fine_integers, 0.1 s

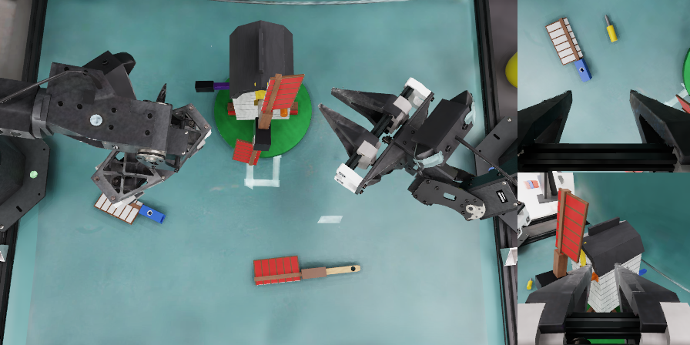R 50 -94 233, 62 78 -9, 78 -62 -1, 20. L -20 150 169, 7 25 -96, 67 -73 -14, 55. Camera -165 -11 786, 22 2 -98, 1 -100 -2
4957,-9416,23315,-17691,-8434,-16171,2049,-2003,15047,16908,-27274,-10348,-2345,5548

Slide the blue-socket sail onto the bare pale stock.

4967,-9398,23310,-17694,-8424,-16171,2110,-3162,16170,14714,-26900,-11162,-2752,5607
